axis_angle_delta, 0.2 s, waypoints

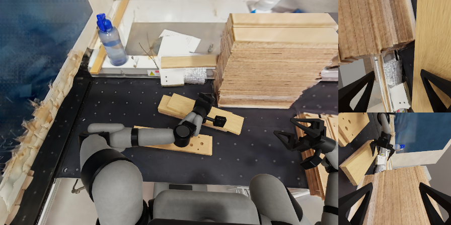R 284 -327 230, 48 88 1, 6 -4 100, 89. L 438 -83 142, 78 -48 -40, -37 17 -91, 88. Camera 43 61 738, 49 4 -87, 5 -100 -2

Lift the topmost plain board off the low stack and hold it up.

right position: 0.0 0.0 0.0; rotation: -0.55 -0.46 -0.69 0.1; gripper: 8.9
left position: 0.4 0.0 -2.7; rotation: 0.25 0.94 0.25 4.2; gripper: 9.0
